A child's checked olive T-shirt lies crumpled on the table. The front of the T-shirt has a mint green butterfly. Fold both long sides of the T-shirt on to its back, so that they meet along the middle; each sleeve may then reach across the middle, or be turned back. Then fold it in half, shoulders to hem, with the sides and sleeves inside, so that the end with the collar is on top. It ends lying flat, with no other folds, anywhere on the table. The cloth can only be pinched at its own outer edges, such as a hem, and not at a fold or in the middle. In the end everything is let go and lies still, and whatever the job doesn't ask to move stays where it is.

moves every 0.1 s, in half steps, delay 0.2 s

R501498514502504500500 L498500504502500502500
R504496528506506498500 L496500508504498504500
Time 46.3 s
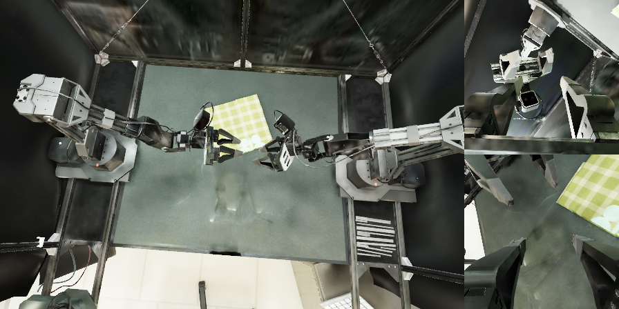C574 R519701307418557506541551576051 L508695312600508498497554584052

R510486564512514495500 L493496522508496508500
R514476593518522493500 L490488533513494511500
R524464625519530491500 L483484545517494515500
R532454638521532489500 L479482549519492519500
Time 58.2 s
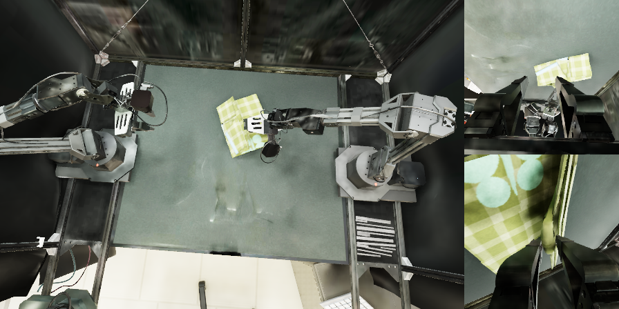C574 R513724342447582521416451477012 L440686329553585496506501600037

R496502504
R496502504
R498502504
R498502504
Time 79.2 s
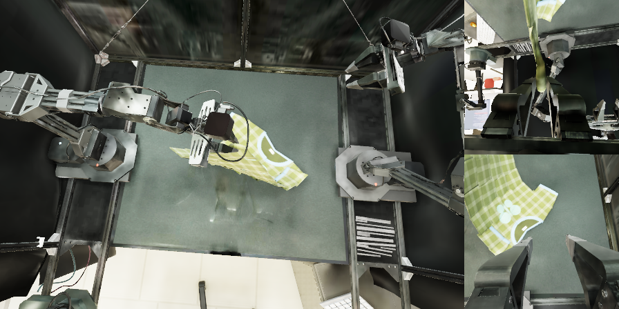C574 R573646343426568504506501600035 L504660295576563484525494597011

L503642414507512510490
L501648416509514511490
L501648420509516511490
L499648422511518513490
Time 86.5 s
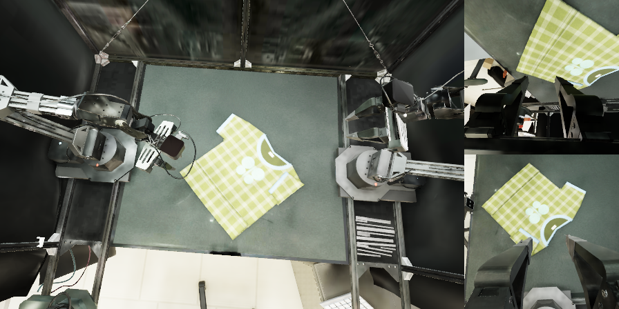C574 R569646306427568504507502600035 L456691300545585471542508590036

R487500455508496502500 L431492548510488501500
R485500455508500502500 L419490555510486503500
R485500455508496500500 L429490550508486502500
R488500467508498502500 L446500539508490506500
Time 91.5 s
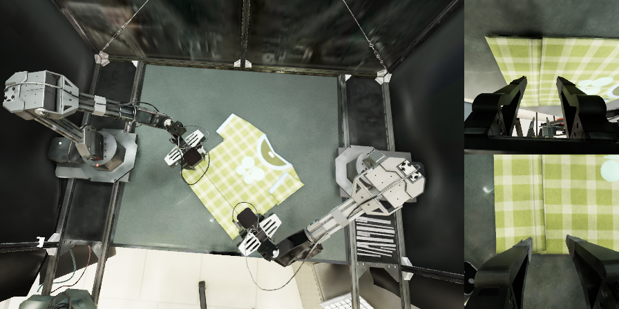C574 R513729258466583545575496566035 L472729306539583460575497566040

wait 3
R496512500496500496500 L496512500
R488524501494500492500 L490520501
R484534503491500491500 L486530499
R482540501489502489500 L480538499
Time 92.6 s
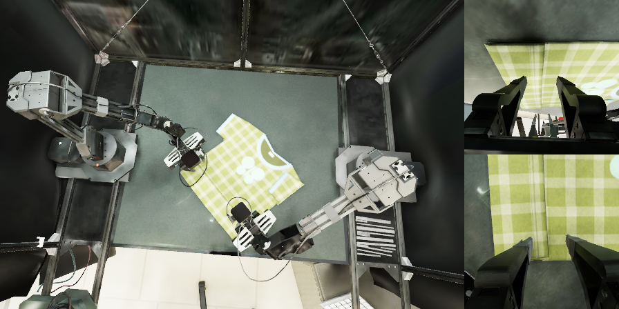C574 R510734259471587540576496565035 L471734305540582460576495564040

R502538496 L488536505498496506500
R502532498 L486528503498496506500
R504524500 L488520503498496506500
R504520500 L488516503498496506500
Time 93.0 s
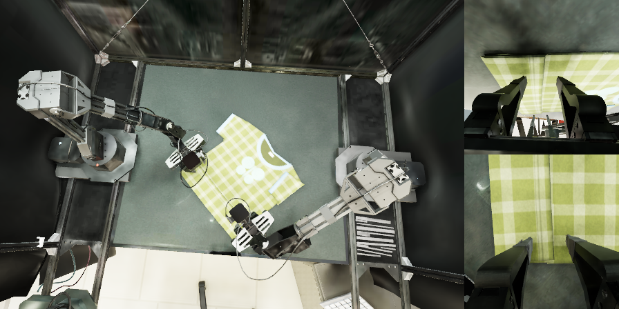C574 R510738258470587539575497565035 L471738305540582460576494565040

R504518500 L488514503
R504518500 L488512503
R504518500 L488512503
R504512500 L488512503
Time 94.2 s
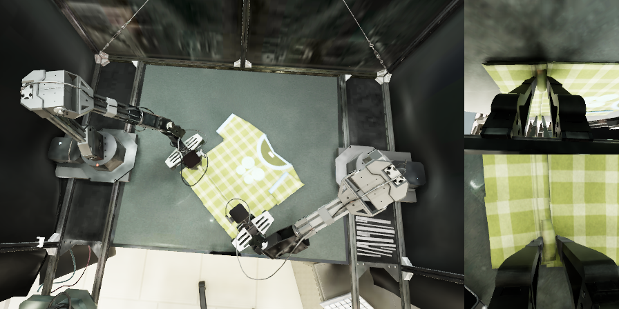C574 R510740259471587540576495565012 L470739306540583460575496566012

R502504496 L498502496
R502504496 L498502496
R502504496 L498502496
R502506496
R502506496 L498502496
R502504496 L498502496
R502504496
R502506498 L498502496
R502504496
R502504496
R502504496
R502504498
R502492498 L498490498
R504478498500500498490 L496476496502500500490
R508446498502496498490 L494446494502498498490
R510416497502494498490 L498416492502496494490
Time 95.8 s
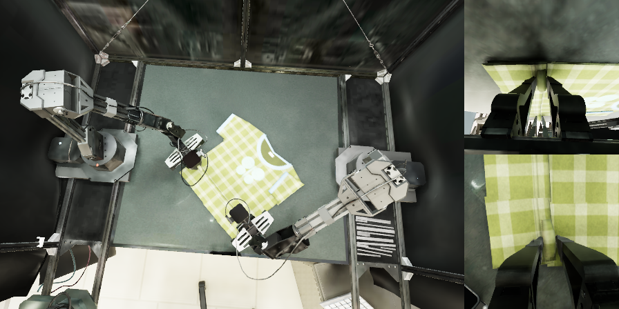C574 R510739259471587540575495566012 L469739306538583460575498567012

R510372497502488502490 L497380488503492490490
R512344495502484504490 L495358484503488490490
R518328495502478508490 L497340478505482488490
R522324497500472508490 L498334474505478488490
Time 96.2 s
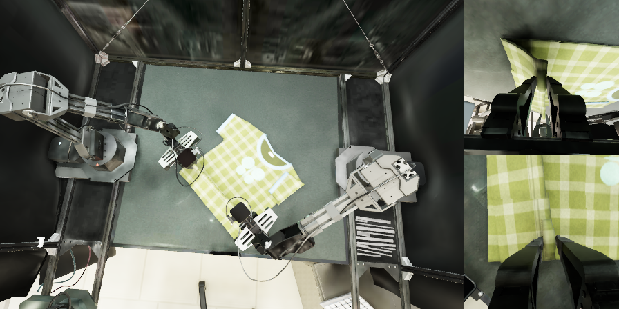C574 R513725261472586542571489569012 L466723304541584463570498572012

R526324504501466510490 L496332468505474486490
R531328508503464510490 L496332464503470486490
R533332514503460512490 L497332454503466486490
R535338514503458512490 L499332448503464486490
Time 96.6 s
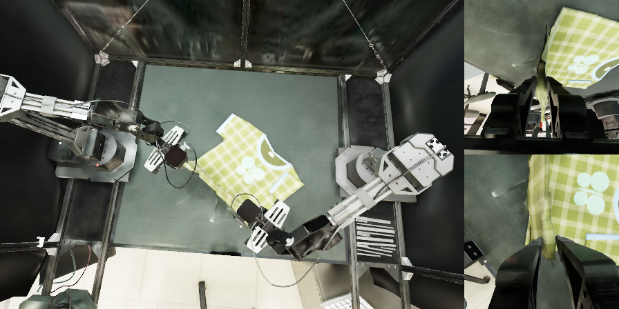C574 R517697263463585538557488581012 L463697298548583472555496583012

R535342516501456514490 L502334438503462484490
R537346516501454514490 L504336434503460484490
R537350508499456514490 L512344427501460486490
R534356502497458514490 L515354423499462488490
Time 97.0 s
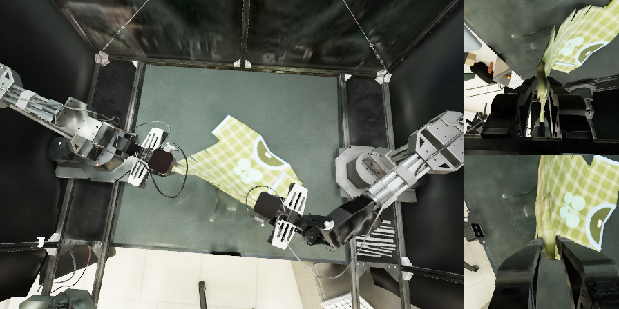C574 R524673266450582529533487593012 L461672287556582487532493595011

R531374490491466513490 L522370427495468488490
R529390482487472511490 L522382433491472491490
R524410472483480509490 L525402442486480493490
R522424465478486507490 L523418451480486493490
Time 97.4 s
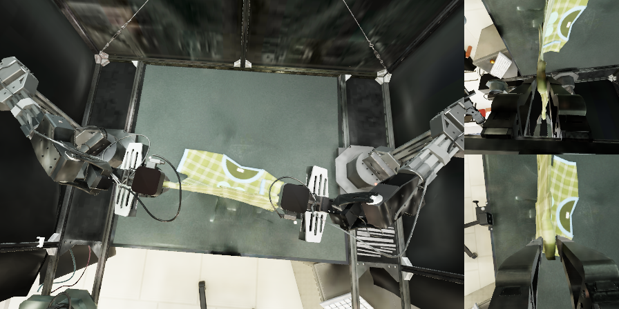C574 R529652266441579515513491599012 L463652272559580499512493599011

R520436459476492507490 L520430461476492493490
R515444457476494505490 L516438465474496496490
R514448465478496505490 L515444475478498495490
R510452473480498505490 L515446485480498495490
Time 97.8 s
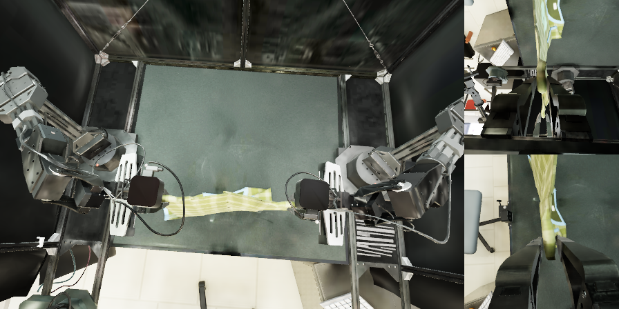C574 R532643261439579503508503600012 L466643264560580493507504600011

R507456480486498505490 L512448497486496495490
R505456486490498505490 L510448505488496495490
R504460492492498502490 L506450508492498494490
R502464494494498502490 L507450512494498494490
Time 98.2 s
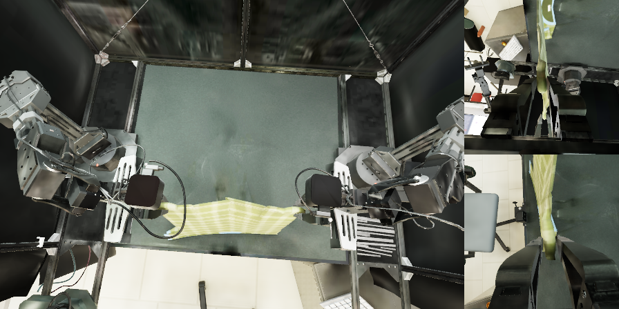C574 R533636259437578497508511599012 L467637261559580487506511599011

R500466496 L507452514494498494490
R498466498 L507452514494498494490
R498466500496498502490 L507452514494498492490
R498466500 L505452514494498492490
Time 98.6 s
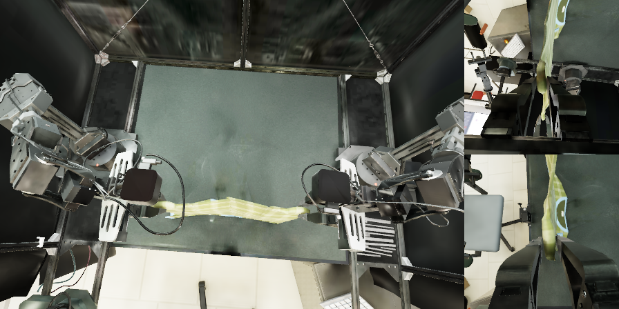C574 R534632258437578495508513599012 L467632261559580486506513599011

R496464504 L505450514494498494490
R496464502496498502490 L507452516494498494490
R496468504 L505452516494500494490
R496468504 L505454514494500494490
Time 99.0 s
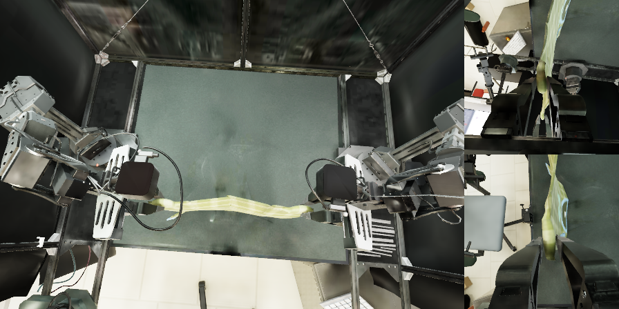C574 R534627259437578493507514599012 L467628262559579485506515599011

R498470502496500502490 L505458514496498494490
R498474502 L505460514496498494490
R498480502 L505466514496498494490
R496484502 L503470514496498492490
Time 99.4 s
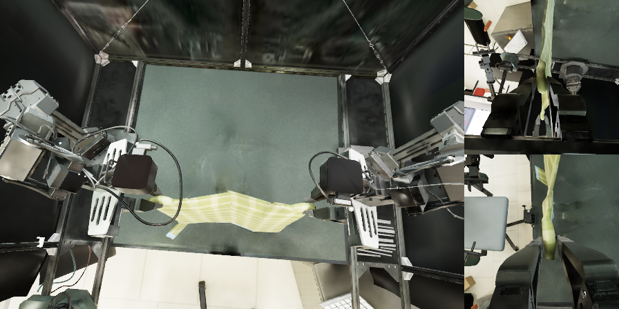C574 R534623259437577492508516598012 L467623262559579484506516599011

R496488500 L503476512496498492490
R496492498 L503478510498498494490
R496492498 L503478510498498492490
R496494498 L503480510498500492490
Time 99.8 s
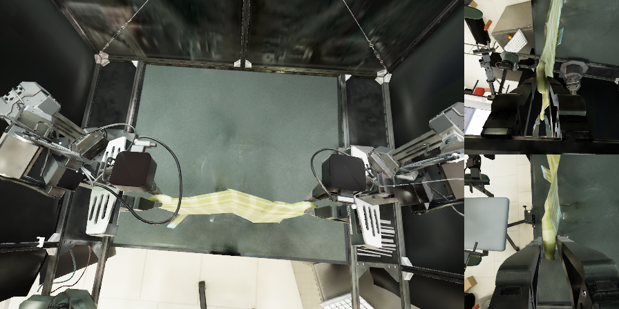C574 R534622260437577492508516598012 L467622263559579484505516598011

R498494500 L500484508498500494490
R498494500 L498486508
R498494500 L500490508
L500492506
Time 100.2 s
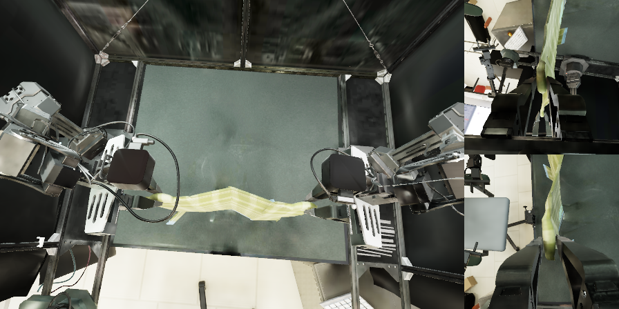C574 R534621260437577492508516598012 L468621263560578483506517598011

L500494502
hold
hold
hold
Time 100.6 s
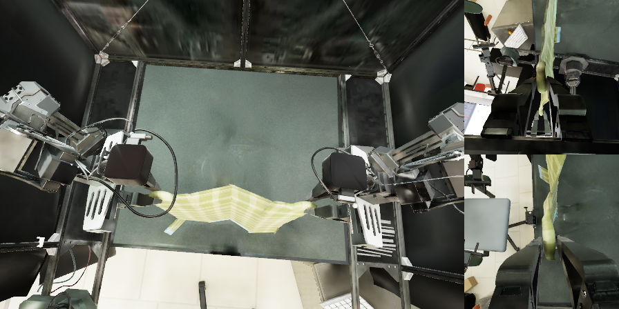C574 R533621260437577492507517598012 L468620264561577483505517598011

hold
hold
hold
hold
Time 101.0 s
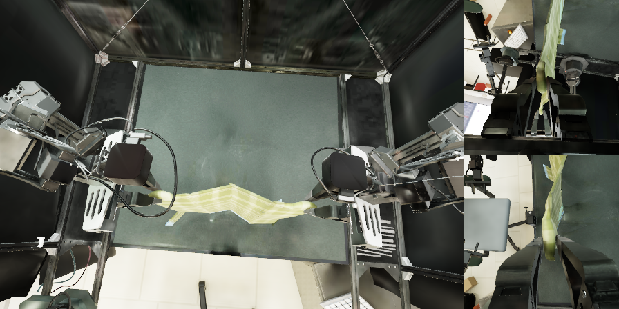C574 R533621260437577492507517598012 L468620264561577483506517598011

hold
hold
hold
hold
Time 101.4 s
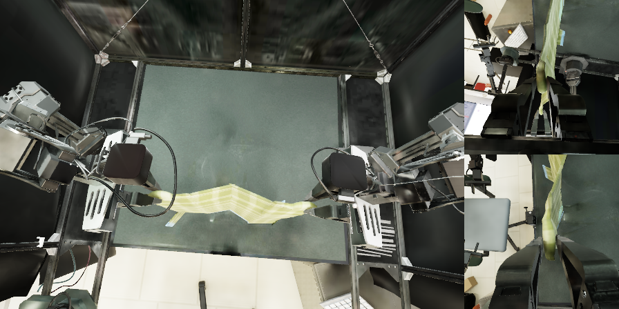C574 R533621260437577492507517598012 L468620264561577483506518598011

hold
hold
hold
hold
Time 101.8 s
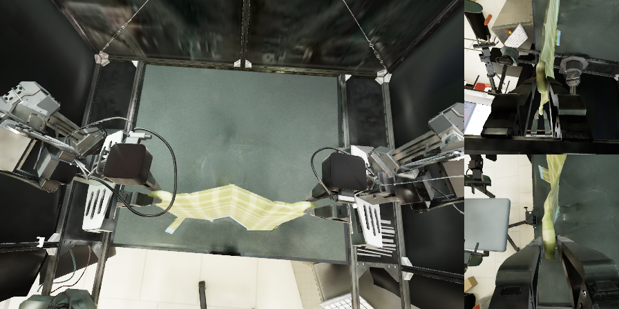C574 R533621260437577492507517598012 L468620264561577483506517598011

hold
hold
hold
hold
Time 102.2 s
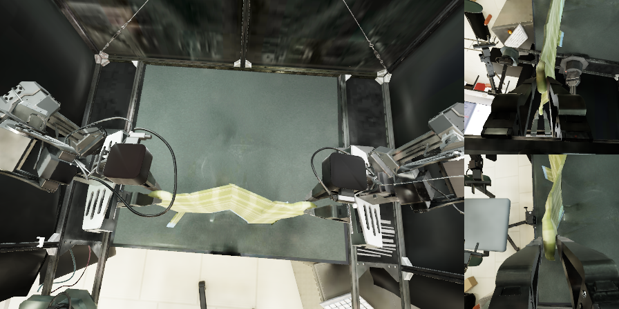C574 R533621260437577492507517598012 L468620264561577483506517598011

hold
hold
hold
hold
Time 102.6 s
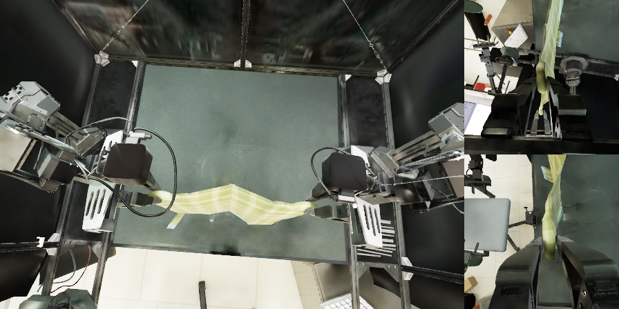C574 R533621260437577492507517598012 L468620264561577483505517598011

hold
hold
hold
hold
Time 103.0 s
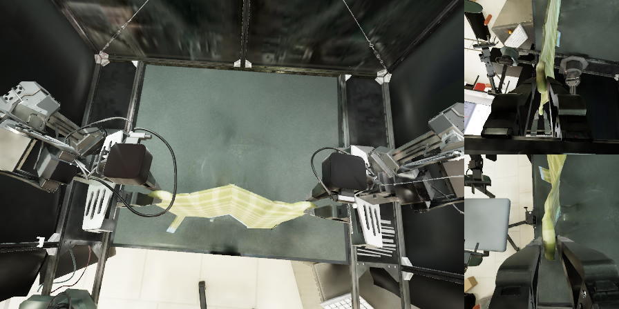C574 R533621260437577492507517598012 L468620264561577483505517598011

hold
hold
hold
hold
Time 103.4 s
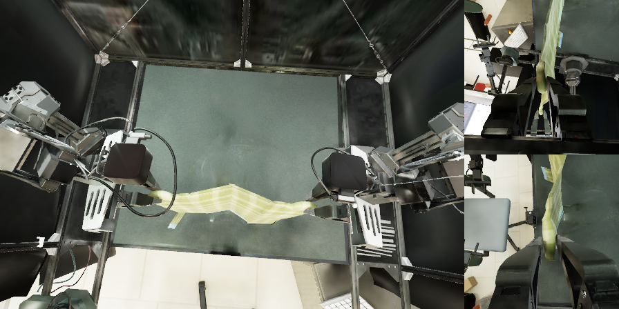C574 R533621260437577492507517598012 L468620264561577483505517598011

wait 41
R500502502 L498502504
R502502506 L498502506
R503506514 L497504514
R507508520 L495502524
R510512527 L496506534
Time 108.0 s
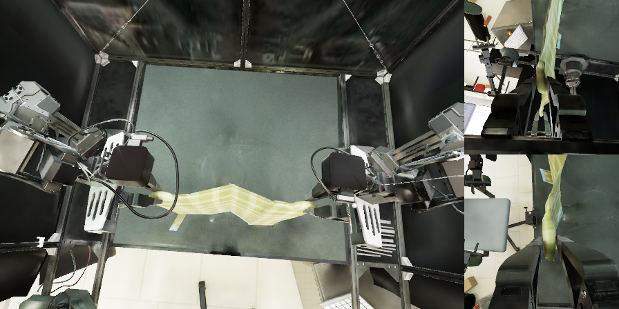C574 R533621260437577492508517598011 L468621264561578483506517598011

R510514533502498500490 L496510540
R510520535 L495512544502500498490
R510524537 L497516546
R506528540 L497522546
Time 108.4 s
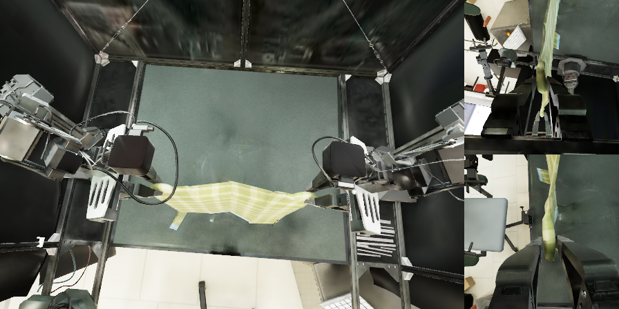C574 R535623266437577492507516598011 L467623270561577483506517598011

R507532542502500498490 L499526548
R505542548 L503538554502500500490
R505552552502500498490 L504546560
R504564560502500500490 L504558568
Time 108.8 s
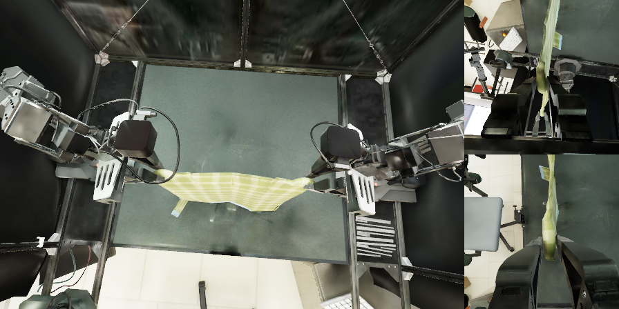C574 R536628274437577493507515599011 L467628278561578484506516599011

R506572566504498500490 L506568574502498500490
R506582574 L507578580
R505590578 L507584582502498500490
R505594582502502498490 L505588586504498500490
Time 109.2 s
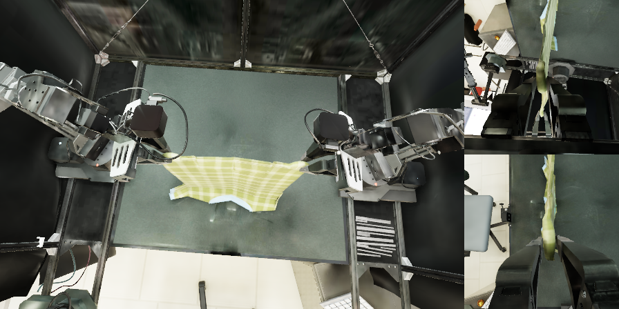C574 R537639286437577494506512599011 L468639290561578485506514599011

R505598584 L505590588
R505602586502500498490 L506594592
R506606592 L508600598502498500490
R506612598500502498490 L508606604
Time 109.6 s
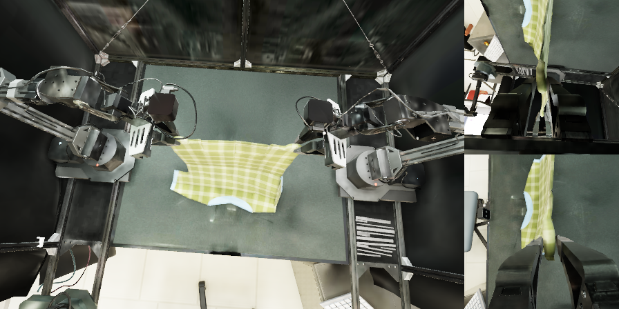C574 R538655302437578496506509599011 L469655306561578487507511599011

R506614602 L508608606500498498490
R506618604498504498490 L509612608500496498490
R506620606498504498490 L509612610
R506624604498504498490 L509618608498496500490
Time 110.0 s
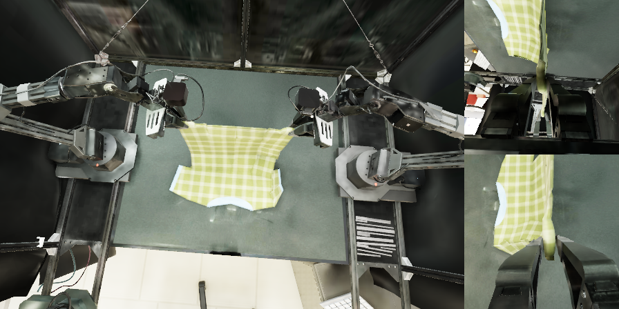C574 R540674320437578499505506600011 L470674325562578489508507599011

R506624602498504498490 L509618608498494500490
R504624602 L509618608498494500490
R506624602496504500490 L508618606498494500490
R506622602496504500490 L507618608498494500490
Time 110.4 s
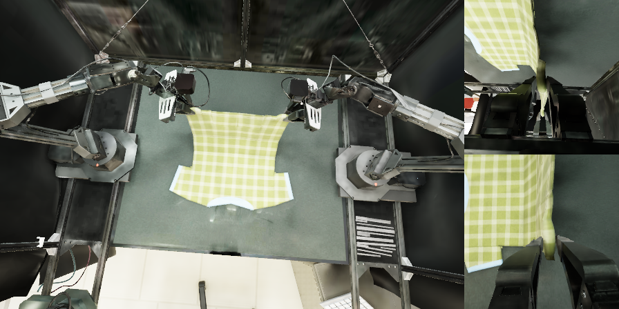C574 R541695340438579500504503600011 L471694345562578491509504600011

R508620604498506500490 L507616608498494500490
R508618602498506500490 L507612608498494498490
R506612600 L506608606498492498490
R502600594498504502490 L510594602500492496490
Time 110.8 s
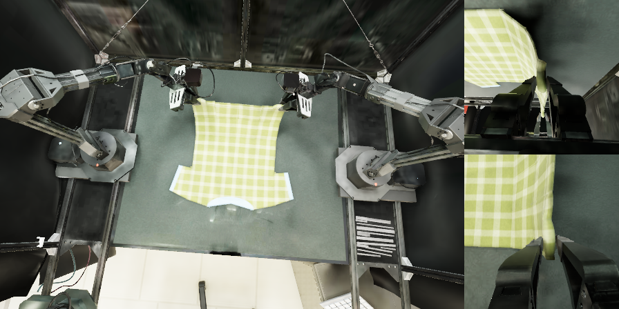C574 R542716358439579501503501600011 L472716364561579492509503600011

R501590588 L512584595500494496490
R500570570 L511564577500494496490
R499556554500504502490 L508550562500494496490
R496534534 L507530542500496496490
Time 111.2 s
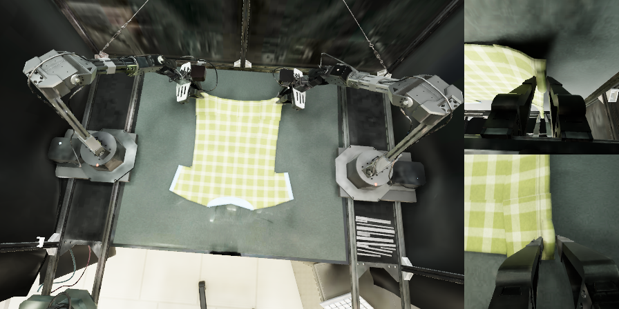C574 R543733374439579502504501600011 L473733379561579494508502600011

R495520522 L506516530
R495508510 L505502518
R496500506 L505496512
R496498500 L504492508
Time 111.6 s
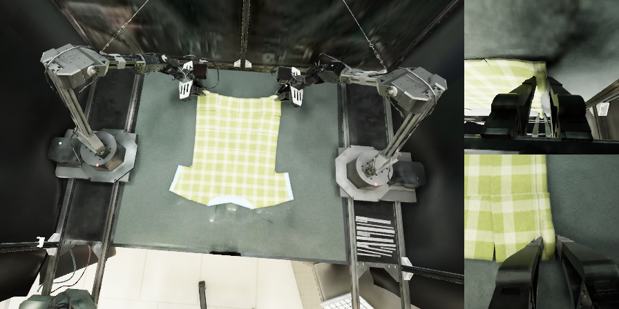C574 R543738379439579503505500600011 L473738384561579494508502600011

R496496500 L502490508
R496496500 L502490508
R496496500 L502490508
R498496500 L502492506
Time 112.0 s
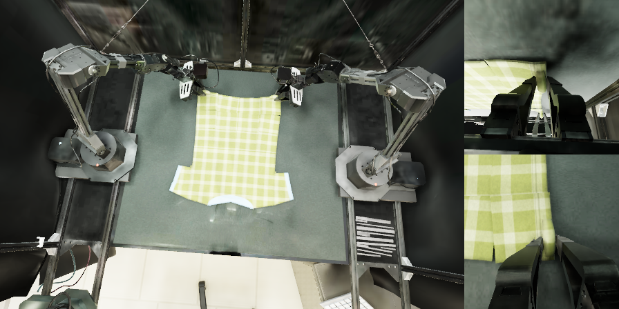C574 R543738379439579503505500600011 L473738384561579494507502600011

L502494504
L502496502
L500496502
hold
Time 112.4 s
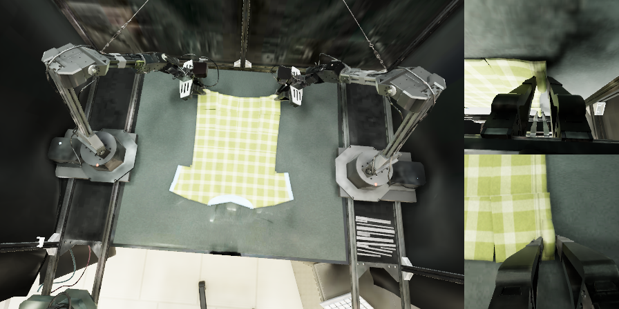C574 R543738379438579503505501600011 L474738385562578495506502600011

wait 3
R498498502500500500522 L500498500502500500523
R500500500500500500522 L500498500502498500523
R500502500500500500517 L502498500500498500517
hold
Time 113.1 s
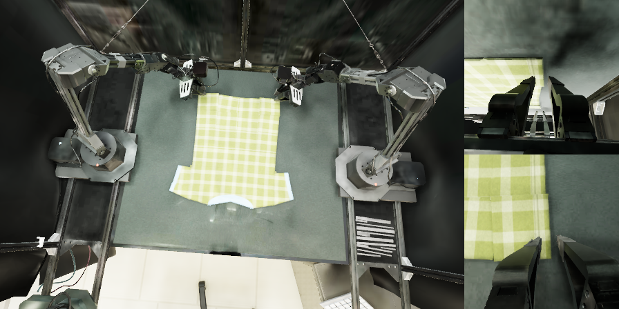C574 R543738379438579503505500600030 L474738385562578495506501600031

hold
hold
hold
R500486502 L500488500
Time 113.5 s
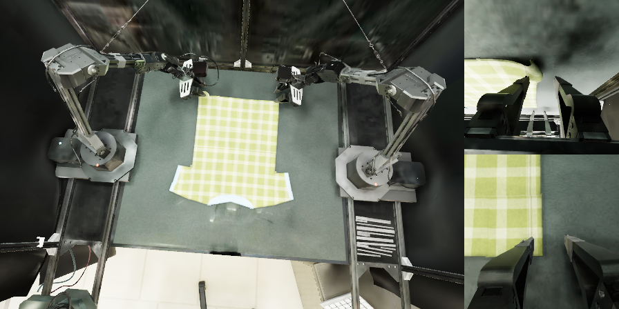C574 R543738379438578503505500600032 L474737386562578496506501600033

R502472504 L498474504500502502500
R506436494 L494456500502510506500
R511404485502500504500 L488446495503516510500
R519378457502500506500 L474446475505528518500
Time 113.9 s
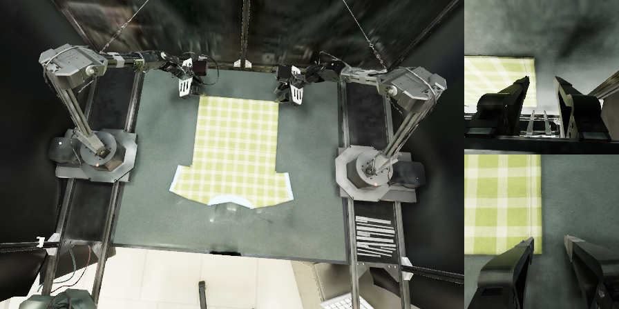C574 R543734379439579502506502600032 L473734385561579494507502600033

R530370432 L466452460508536526500
R535370410500500504500 L458462442510542529500
R536374398502498504500 L458468436512546531500
R534376392502496504500 L454472435514546531500
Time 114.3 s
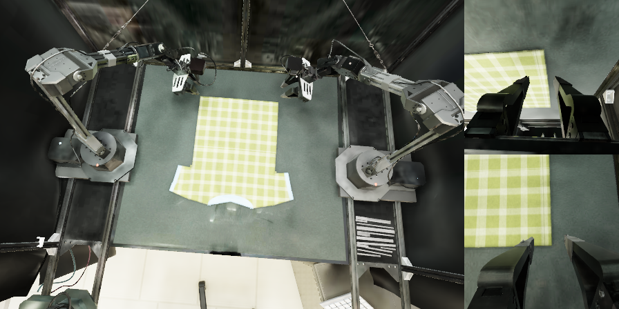C574 R548711371436576504508501600032 L467725379548587486525502597033

R531380388500496504500 L452476433514546531500
R533384388498496504500 L450478431516544531500
R531384390498496504500 L446482429518544531500
R532384392498496504500 L448482429520544531500
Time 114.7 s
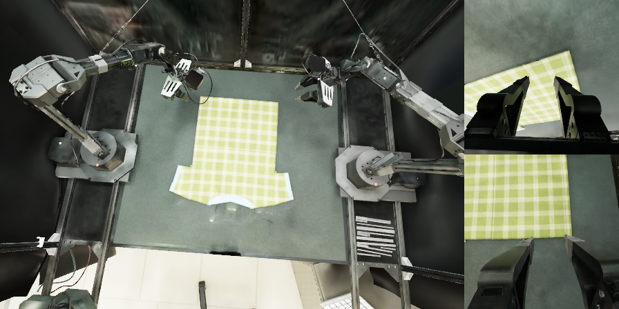C574 R554687353432574505508500600032 L459719368527595484551500586033

R530378396 L448482431522544529500
R527386408502496504500 L452484437520540525500
R521400419502496504500 L455488445519536523500
R515430445 L466496462515526517500
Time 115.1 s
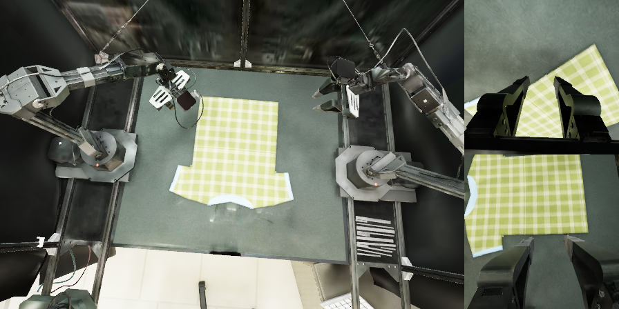C574 R560666334430572505507500600032 L450714355508599493572499570033

R506454464 L476500473509518513500
R499480484 L487506487505510510500
R496492494 L492508496500504506500
R494500502 L494512498
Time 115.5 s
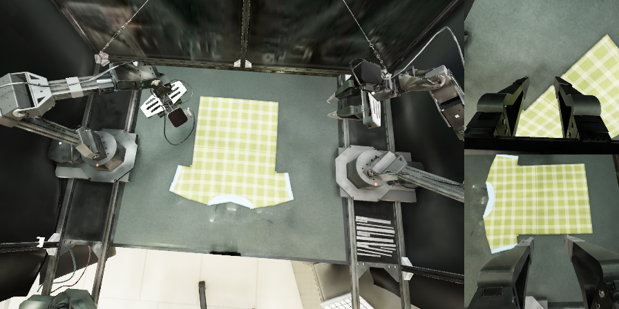C574 R563656326429570505506499600032 L446712350501600500580499560033

R492502504 L496512498
R492504504 L496512498
R492504504 L498510498
R492502504 L498510498
